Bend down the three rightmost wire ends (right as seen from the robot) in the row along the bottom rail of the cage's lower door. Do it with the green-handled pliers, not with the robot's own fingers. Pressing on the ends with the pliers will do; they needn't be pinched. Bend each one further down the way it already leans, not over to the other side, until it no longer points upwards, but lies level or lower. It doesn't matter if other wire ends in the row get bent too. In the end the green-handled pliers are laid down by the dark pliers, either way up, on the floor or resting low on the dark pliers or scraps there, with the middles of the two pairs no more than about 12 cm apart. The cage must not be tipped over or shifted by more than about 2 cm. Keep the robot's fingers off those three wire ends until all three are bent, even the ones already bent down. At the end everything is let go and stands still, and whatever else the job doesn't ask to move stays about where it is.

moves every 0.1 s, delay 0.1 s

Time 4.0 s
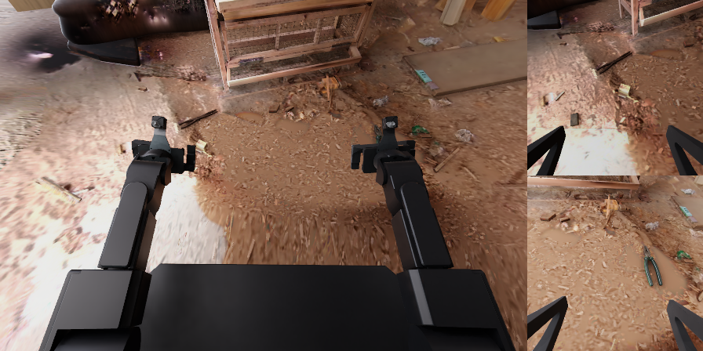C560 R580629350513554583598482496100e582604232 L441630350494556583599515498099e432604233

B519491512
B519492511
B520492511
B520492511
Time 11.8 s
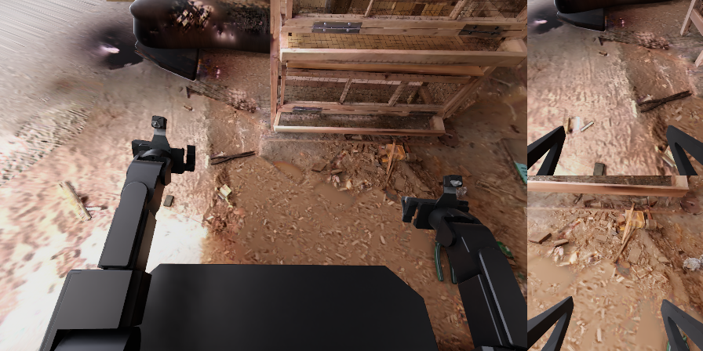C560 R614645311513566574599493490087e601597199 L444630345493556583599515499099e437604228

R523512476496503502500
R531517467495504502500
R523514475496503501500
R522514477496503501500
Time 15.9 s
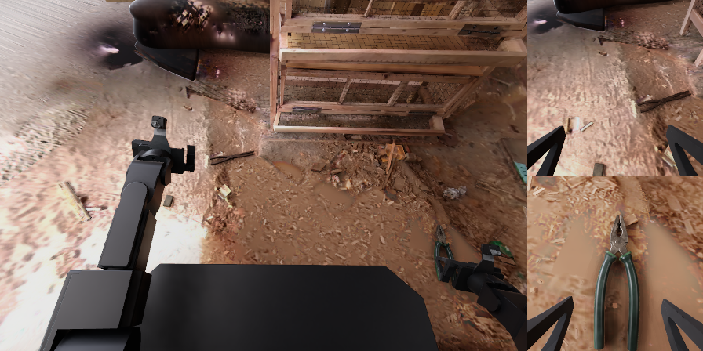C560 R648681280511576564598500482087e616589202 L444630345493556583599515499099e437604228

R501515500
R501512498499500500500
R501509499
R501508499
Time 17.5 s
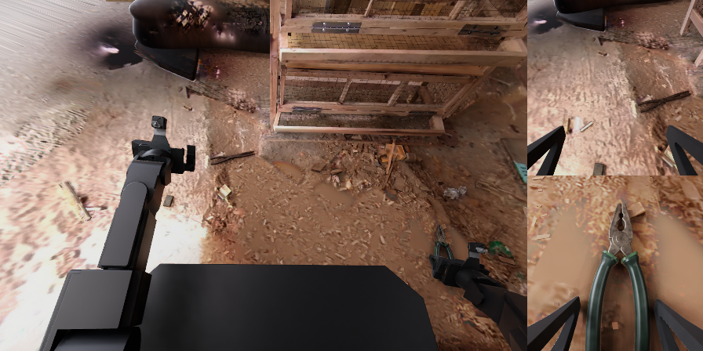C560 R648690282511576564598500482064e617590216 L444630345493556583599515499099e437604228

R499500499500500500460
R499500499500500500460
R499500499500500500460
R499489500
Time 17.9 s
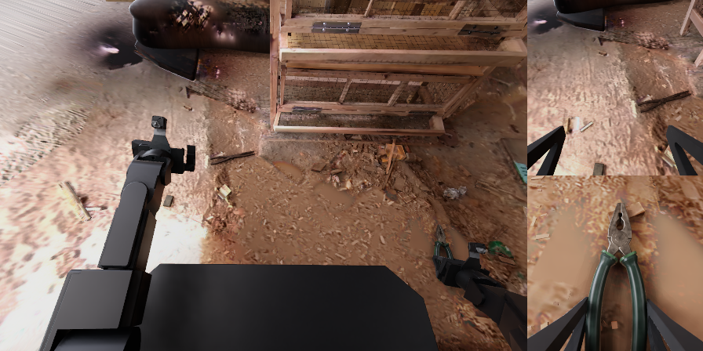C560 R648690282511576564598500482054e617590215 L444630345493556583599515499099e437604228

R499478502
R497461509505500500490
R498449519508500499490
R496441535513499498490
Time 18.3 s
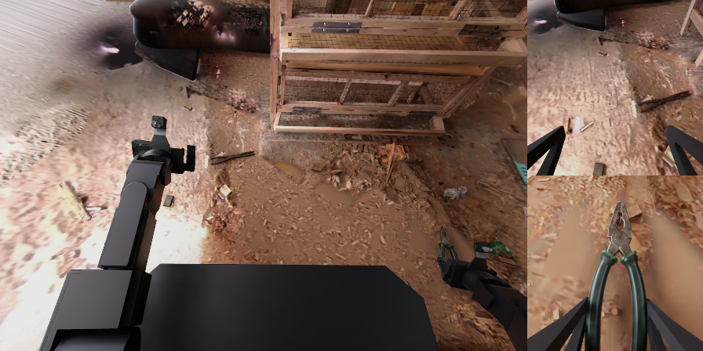C560 R648683280511578561598500483054e616589206 L444630345493556583599515499099e437604228

R494439544516499498490
R491445546515499498490
R491448546515499498490
R491454548515500499490
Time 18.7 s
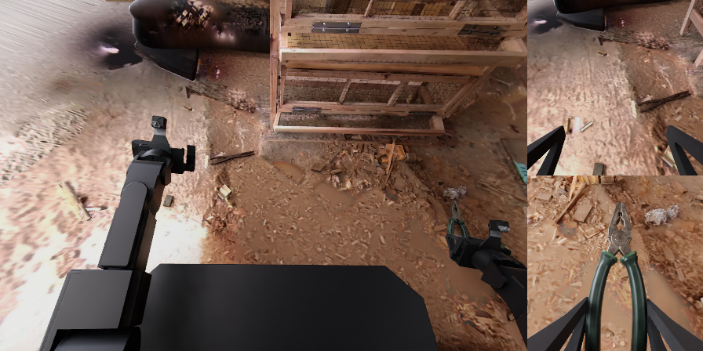C560 R646664294512568573599499485054e615589201 L444630345493556583599515499099e437604228

R492456550515501499490
R493463547512501499490
R495469538509500499490
R497479525506500500490
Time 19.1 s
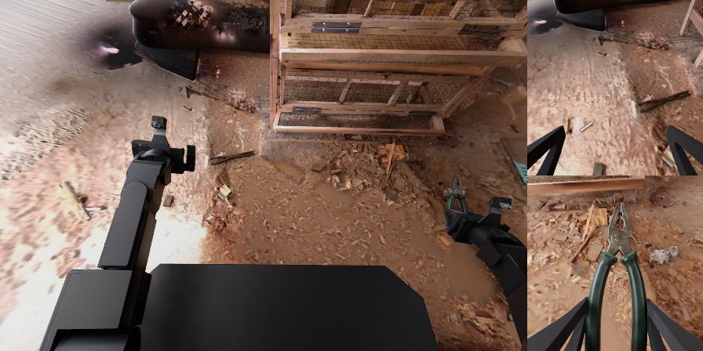C560 R643653309513558581599500484054e613591204 L444630345492556583599515499099e437604228

R498485518505500500490
R497486517504500500490
R497486517504500500490
R497486516504500500490
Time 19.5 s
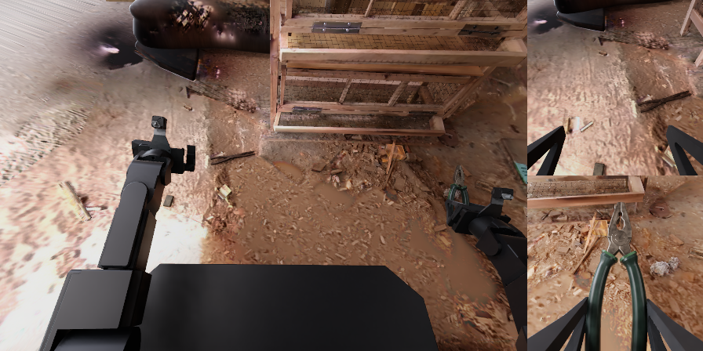C560 R643650313514555582599500484054e613591207 L444630345493556583599515499099e437604228

R496487515504500500490
R496487515504500500490
R495487516504500500490
R496487514504499500490
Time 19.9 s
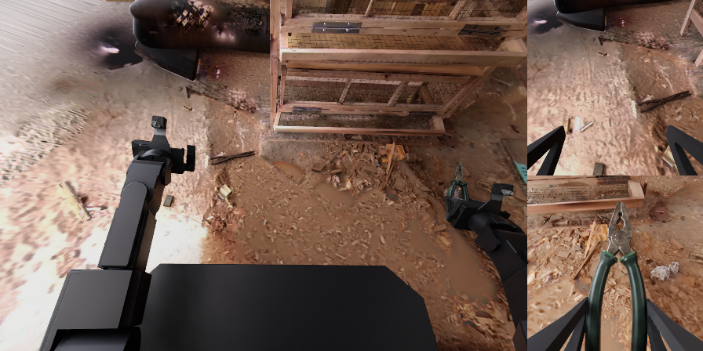C560 R643649315514554583599500483054e613592208 L444630345493556583599515499099e437604228

R496488511503499500490
R498490508
R497490508503500500490
R498490508503500499490
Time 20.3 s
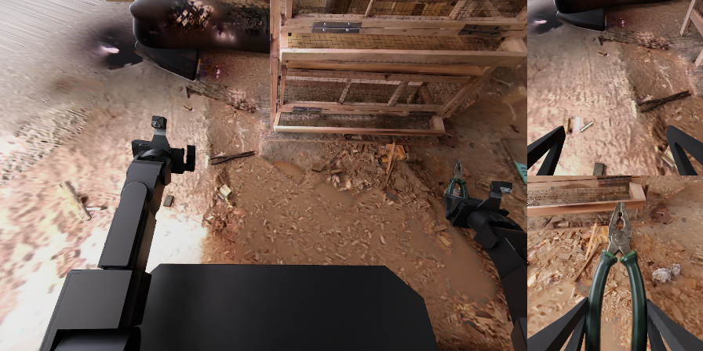C560 R642648316514554583599500484054e613592209 L444630345493556583599515499099e437604228

R498490508503500499490
R498491507
R498494505
R500497502
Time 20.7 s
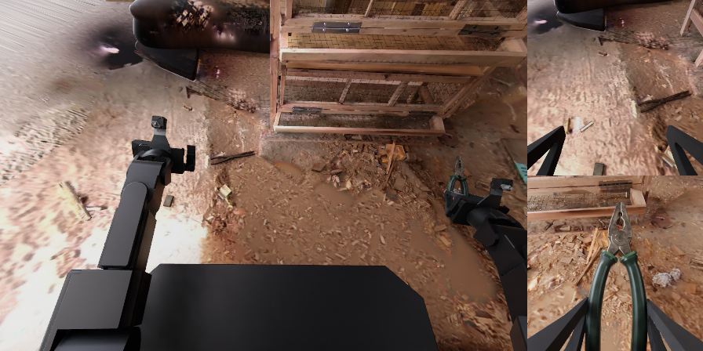C560 R641646318514552584599500484054e613592209 L444630345493556583599515499099e437604228

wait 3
B505496503
B508493505
B512489507
B514487509
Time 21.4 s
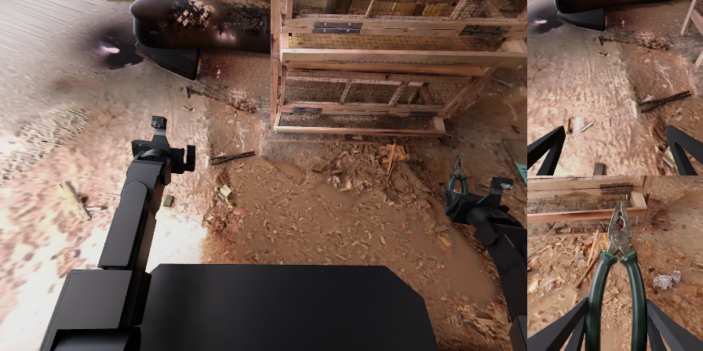C560 R641646319514552584599500484054e613592210 L444630345492556583599515499099e437604228

B515485509
B515485509
B515485509
B515485509
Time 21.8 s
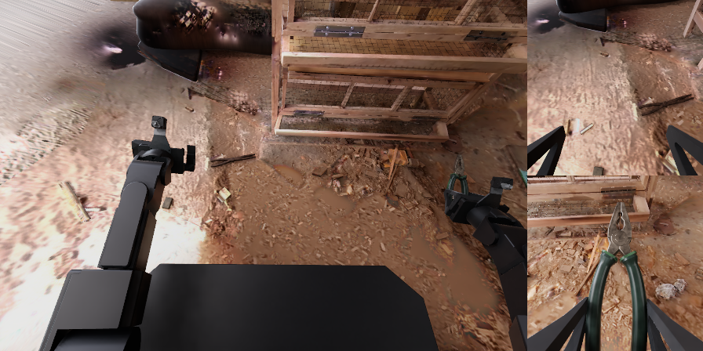C560 R636649319514552584599500484054e607595210 L439633346493556583599515499099e432608229

B515485509
B515485509
B515485509
B515485509
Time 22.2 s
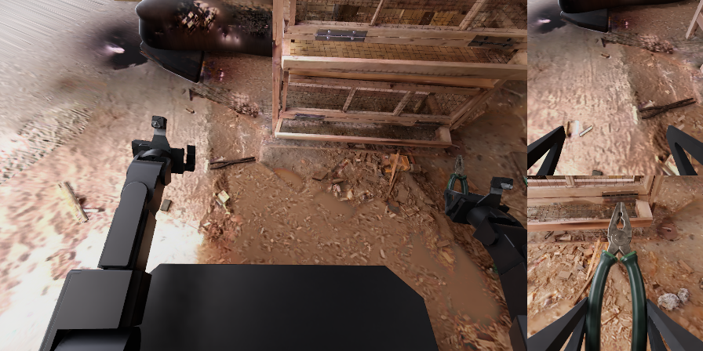C560 R637646322514552585599500484054e609592213 L439630348492556583599515499099e433605231

B515484509
B515484509
B515484509
B516485509
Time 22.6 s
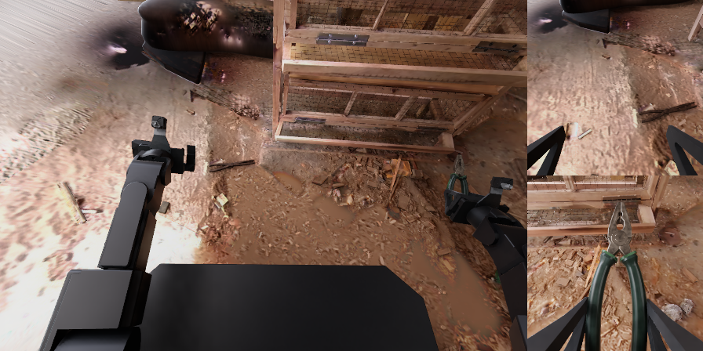C561 R637648321512552585599500486054e610595211 L439633343491556582599515501099e434607226

B516485509
B515485509
B515485509
B515485510
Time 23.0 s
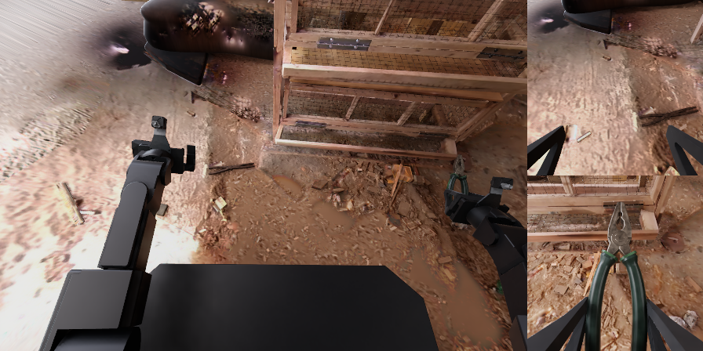C560 R634644323514552584599500483054e605591214 L437629351493556583599515499099e429603234

B515485510
B515485509
B515484509
B515484509
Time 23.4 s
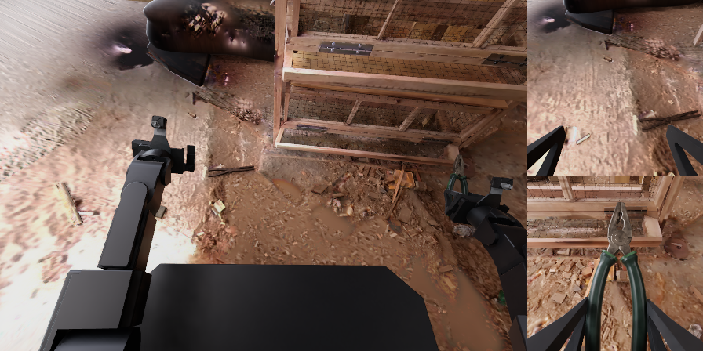C560 R637647320515552584599500483054e607593211 L440631349493556583599515498099e432605232

B515484509
B515485509
B515485509
B515485509
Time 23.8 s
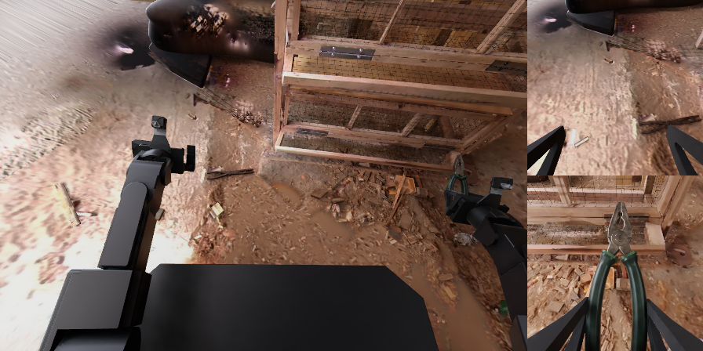C560 R635648322513552585599500485054e608595213 L438633347492556583599515500099e432607230

B515485509
B515485509
B511488507
B508491504
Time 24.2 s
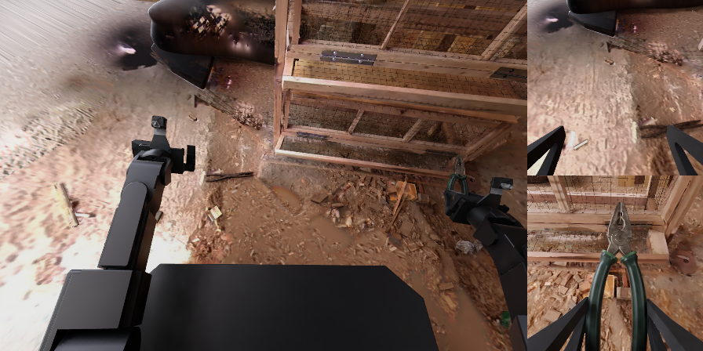C561 R637648318516552584598500482054e606594209 L440632348494556583599515497099e431606231

B504495502
hold
hold
hold
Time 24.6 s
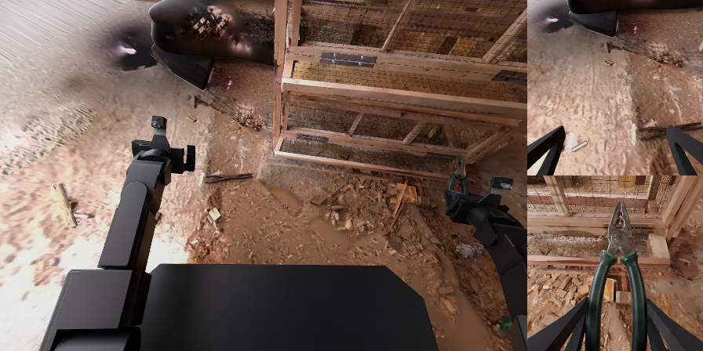C560 R636646323514552584599500484054e607593215 L438631350493556583599515499099e431605233

R505503508
R511507515
R515510523499499501490
R519509523
R518506516
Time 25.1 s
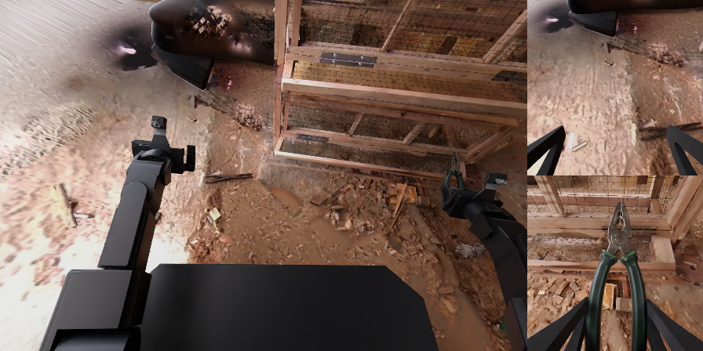C560 R638650329512551585599501485054e608593222 L438631350493556583599515499099e431605233

R514508511
R509509509
R510507511
R511502510
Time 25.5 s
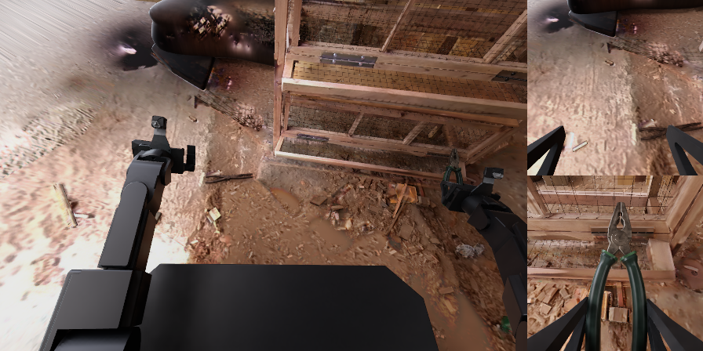C560 R642653334513552584599501484054e611591230 L438631350493556583599515499099e431605233

R510500507
R507501505
R506502505
R505502507
